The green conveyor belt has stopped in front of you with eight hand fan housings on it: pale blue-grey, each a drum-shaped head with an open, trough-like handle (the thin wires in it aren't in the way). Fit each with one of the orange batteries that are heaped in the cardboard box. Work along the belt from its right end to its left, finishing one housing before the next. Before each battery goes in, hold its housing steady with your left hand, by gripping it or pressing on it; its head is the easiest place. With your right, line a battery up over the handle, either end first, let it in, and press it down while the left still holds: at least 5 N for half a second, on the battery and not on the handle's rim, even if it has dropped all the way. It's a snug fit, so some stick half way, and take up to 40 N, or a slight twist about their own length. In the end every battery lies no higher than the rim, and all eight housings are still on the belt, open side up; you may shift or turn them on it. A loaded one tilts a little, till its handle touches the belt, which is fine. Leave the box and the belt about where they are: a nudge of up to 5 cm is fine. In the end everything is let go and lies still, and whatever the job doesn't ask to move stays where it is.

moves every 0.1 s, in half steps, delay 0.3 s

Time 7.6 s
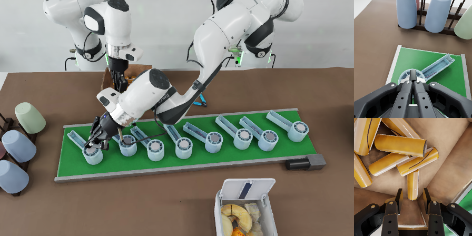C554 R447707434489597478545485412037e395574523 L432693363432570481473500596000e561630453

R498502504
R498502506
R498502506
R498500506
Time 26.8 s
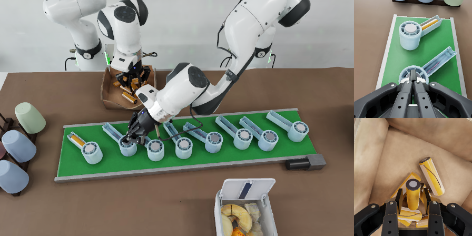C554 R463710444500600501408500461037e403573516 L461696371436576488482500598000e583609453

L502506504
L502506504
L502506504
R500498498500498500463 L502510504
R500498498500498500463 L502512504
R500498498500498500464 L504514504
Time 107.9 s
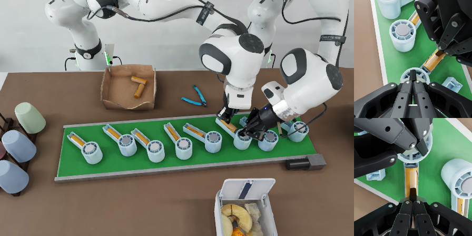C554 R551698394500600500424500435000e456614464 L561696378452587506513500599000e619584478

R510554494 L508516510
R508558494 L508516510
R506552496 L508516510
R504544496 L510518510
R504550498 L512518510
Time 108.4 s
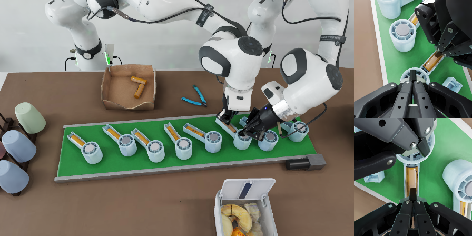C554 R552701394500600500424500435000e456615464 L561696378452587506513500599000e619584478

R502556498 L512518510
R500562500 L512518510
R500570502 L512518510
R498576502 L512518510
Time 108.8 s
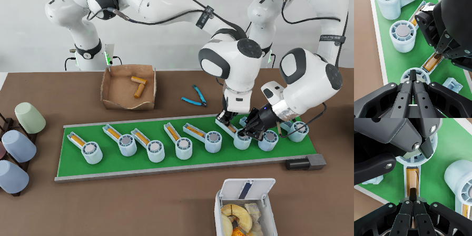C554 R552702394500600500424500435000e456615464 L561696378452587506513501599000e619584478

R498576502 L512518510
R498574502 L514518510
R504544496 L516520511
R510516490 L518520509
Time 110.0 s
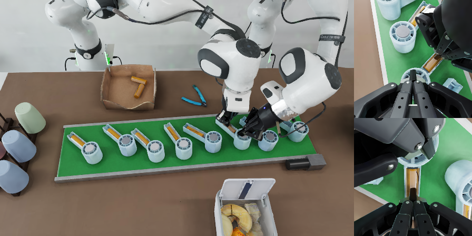C554 R552703394500600500424500435000e456615464 L561696378452588506513501599000e619584478

R508518492 L514518510
R508518492 L514518510
R508518492 L514518510
R508518492 L514518510
R508518492 L514518510
R508496492 L514518510
R508472492 L514518510
R494432502500492500537 L516496511
R480394511498484498537 L514474512
R457390525496470496537 L536454511502500494500
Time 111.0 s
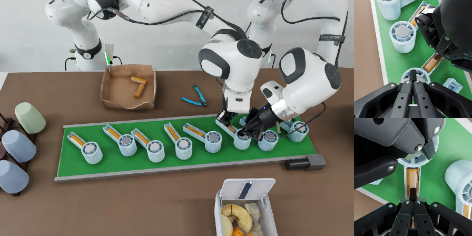C554 R552703394500600501424500436000e456615464 L561696378452588506513501599000e619584478

R433398538496458494524 L560436508502500494500
R408428555496446494512 L592440505500502492500
R396452564494440492500 L610448500500504492500
R381470574494430488500 L610468500500504494500
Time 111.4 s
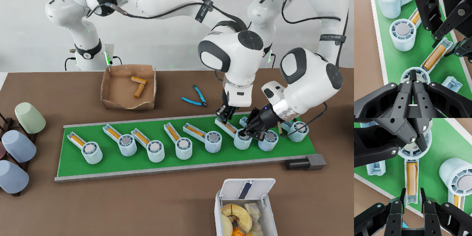C554 R549694394499600500428500431031e453611465 L563696378452588506512500599000e619584478

R373476582494422488500 L602484499500504496500
R365476587494414486500 L572498500
R363474589497412484500 L548504502500506496500
R365472587497410482500 L522500503502506498500
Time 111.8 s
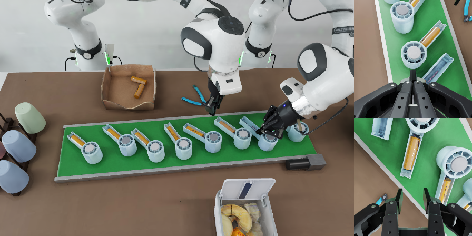C554 R537690400502600499452500412037e442596471 L577693377455589505512500599000e619582482

R369472584497410480500 L506496504
R373472580497410480500 L502492502
R377474578497410480500 L502490502
R379474576499410480500 L502488500
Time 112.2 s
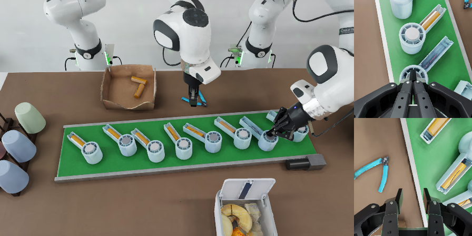C554 R519690411507600503495503400037e428583482 L585695377457590505512500599000e621582482

R381472572499410480500 L502488500
R375472572501410480500 L500486500
R371470574503410482500 L500486498
R365474579505412482500 L500488498
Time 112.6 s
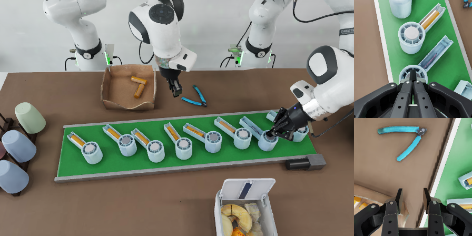C554 R501690423511599510541505409037e417576494 L585695378457590506513500599000e621583481

R363478583505412482500 L500492498
R381510578505424482500 L500496500
R404540569505434484500
R442564548500458486500
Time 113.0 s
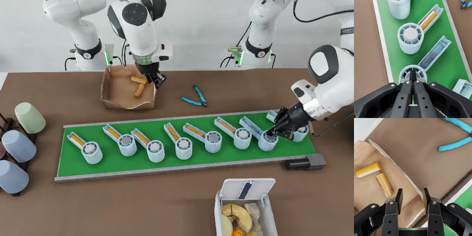C554 R481690433509597520578506438037e409574504 L585694377457590507514499599000e621583481

R473576527498476488500
R498564508494488490500
R512550498496494490500
R518526493498496490500
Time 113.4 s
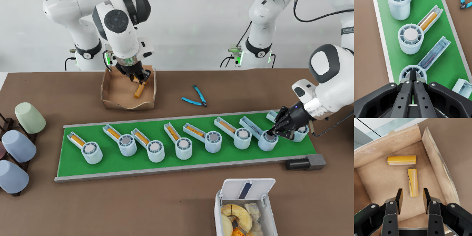C554 R465698443505596527593505464037e404573510 L585693377457590507514499599000e621582481

R520508489498498490500
R520496487496498490500
R521490485496498488500
R520488487496498488500
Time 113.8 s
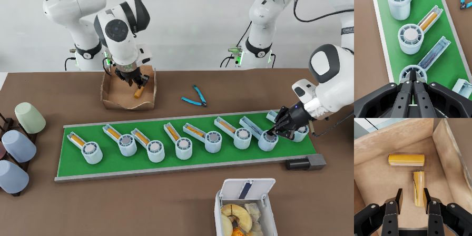C554 R463707445504596527594505467037e405573507 L585693377457590507514499599000e621582482

R518488487496498488500
R514488488496500492500
R510490492
R506490496
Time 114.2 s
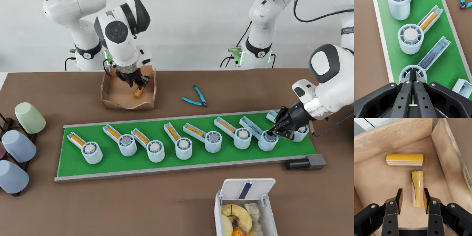C554 R464708444506596527595503468037e406573506 L585693377456590507514499599000e621583481

R504492498
R502492498
R500494500
R498494502
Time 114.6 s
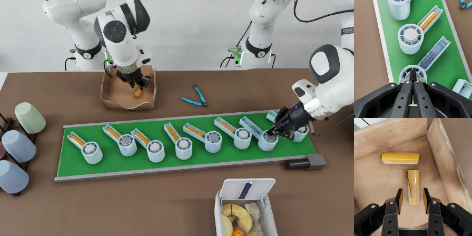C554 R466707443508596526595501468037e405573506 L585694377456590507514499599000e622583481

R498496502
R498498504
R498498504
R496500504
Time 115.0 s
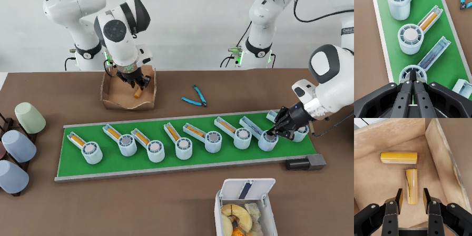C554 R466707443509596525595500468037e405573507 L585694377456590507514499599000e622583481

R496500506
R496500504
R498500504
hold
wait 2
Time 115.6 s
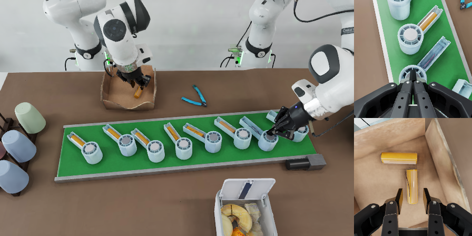C554 R466706443509596525595500468037e405573507 L585694378456590507514499599000e622583481

R498514500 L500504498
R498526500500498500500 L500510498
R498538500 L500514498
R500548498 L500516498
R504552494 L500516494
R506554492 L500518494
R508546492 L500518492
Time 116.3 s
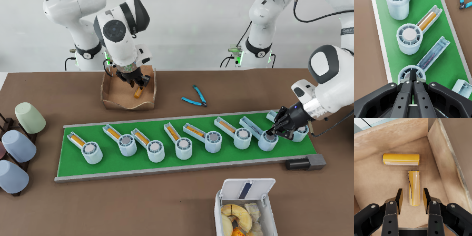C554 R465708444508596526595500468037e405573507 L585694378456590507514499599000e622583481

R508536490 L500518492
R508528490 L500514492
R508522490 L500510492
R508520490 L500510492
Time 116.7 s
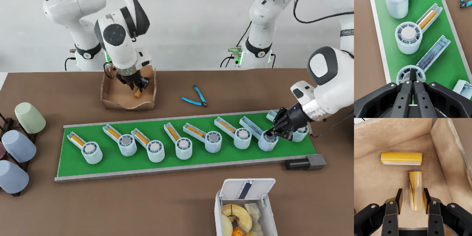C554 R465712444508596525595500468037e406573505 L585696378456590508514499599000e622583481

R508520490 L500510492
R508518492 L500510492
R506514494 L500510494
R506508494 L500510494
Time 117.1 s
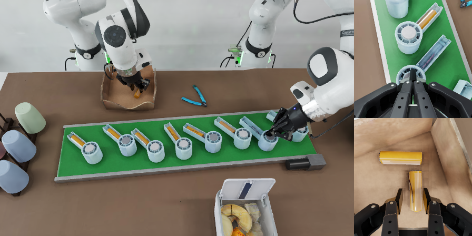C554 R465713444508596525595500468037e407574504 L585696378456590508514499599000e622583481

R506500494 L500510496
R506496494 L500510496
R504494496 L500510496
R500494500 L500510496
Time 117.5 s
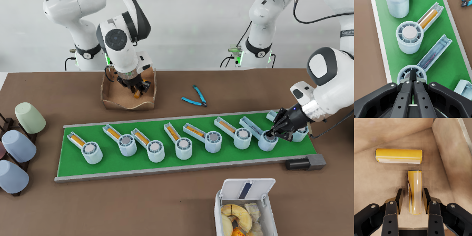C554 R465716444508596525595500469037e409574501 L585696378456590507514499599000e622583481

R498496502 L500510496
R498498504 L500510496
R498498504 L500510496
R498498504 L500510496
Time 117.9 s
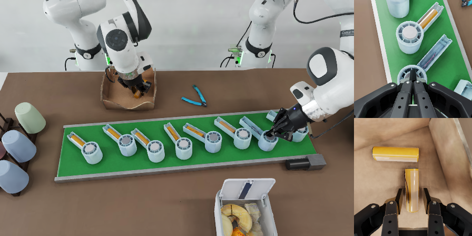C554 R466715443508596525595500469037e409574501 L585696378456590507514499599000e622583481

R498498504 L500510496
L500510496
L500510496
L500510496
L500510496
R500498500500498500463 L500512498
R500496500500498500463 L500512500
R500498500500498500464 L500512502
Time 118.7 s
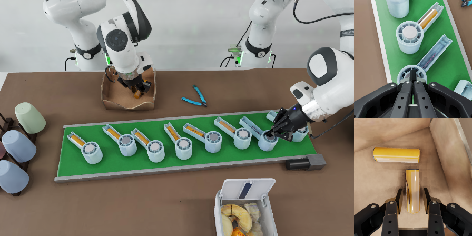C554 R466715443508596526595500469037e409574501 L585696378456590507514499599000e622583481

R498498498500500500479 L500514504
R498476498500500500479 L500514506
R498452498500500500479 L500516506
R500408498 L500516506
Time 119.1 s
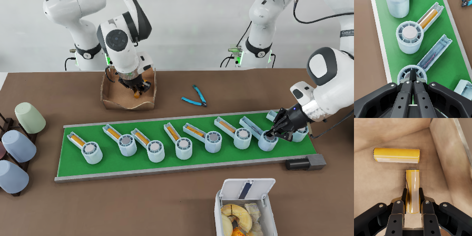C554 R466715443508596526595500469021e409574501 L585696378456590507514499599000e622583481

R498370498 L500516508
R514348490496520502490 L500516506
R529340481494540504490 L500516506
R565380462494560506490 L500516506
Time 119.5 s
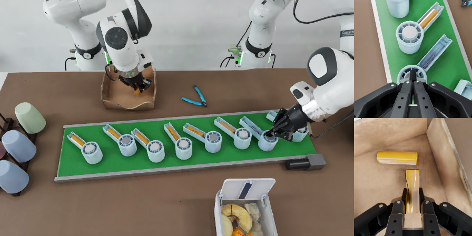C554 R467709443509595528595500470021e407574504 L585696378456590507514499599000e622583481

R600424447494572508490 L500516506
R630468440498582506490 L500516506
R650498435502590506490 L500516508
R656514429504594504490 L500516506
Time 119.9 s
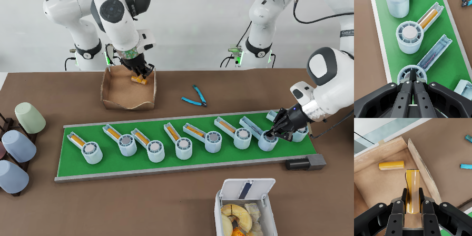C554 R474687440515596524588498453021e401573513 L585696378456590507514499599000e622583481

R657522425504594502490 L500516506
R655520427504594500490 L500516508
R652516429504594500490 L500516508
R648512429504594500490 L500516508
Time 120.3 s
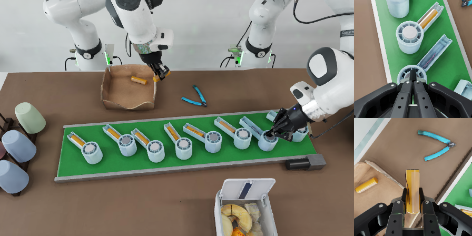C554 R493682432522596515560498420021e407573508 L585696378456590507514499599000e622583481

R647510427502594502490 L500516506
R651508427500594502490 L500516506
R655510425500594500490 L500516506
R663510425500594498490 L500516506
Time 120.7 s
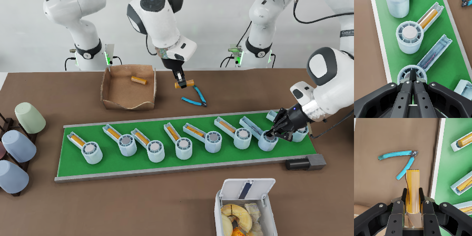C554 R514682423527596505517500401021e416576497 L585696378456590507514499599000e622583481

R669512422500594498490 L500516506
R667512418500586498490 L500516508
R663514417500580498490 L500516506
R653520421500570500490 L500516506
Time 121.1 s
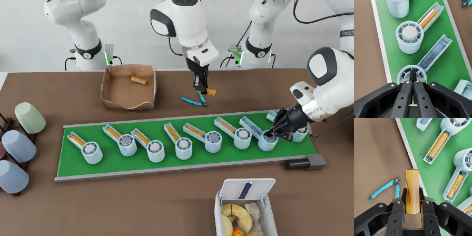C554 R534681414525596492469500405021e427581487 L585696378456590507514499599000e622583481

R645522423498562500490 L500516508
R631538426496546500490 L500516506
R619552428496532500490 L500516506
R596568433496520500490 L500516506
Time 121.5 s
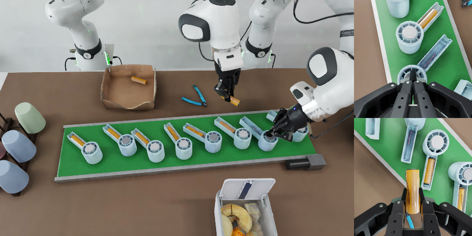C554 R554681406521597484436501424021e442592478 L585696378456590507514499599000e622583481

R578578439496512500490 L500516508
R558572448494510500490 L500516508
R543560459494508498490 L500516508
R529538473494508498490 L500516508
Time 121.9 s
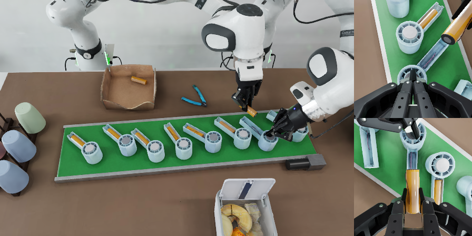C554 R569687398518597482426501433021e455606472 L585696378456590507514499599000e622583481

R521520483494506500490 L500516506
R516508489494506500490 L500516506
R512506492494506500490 L500516506
R510508492496506500490 L500516506
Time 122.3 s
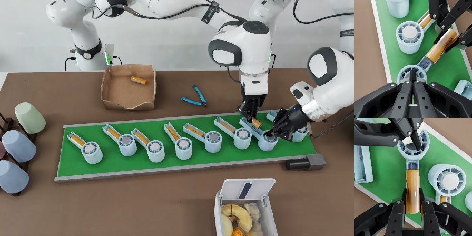C554 R573695393518597482425501434021e460616468 L585696378456590507514499599000e622583481

R508512492496506500490 L500516506
R508512494496506500490 L500516506
R508510496 L500516506
R508506498 L500516506
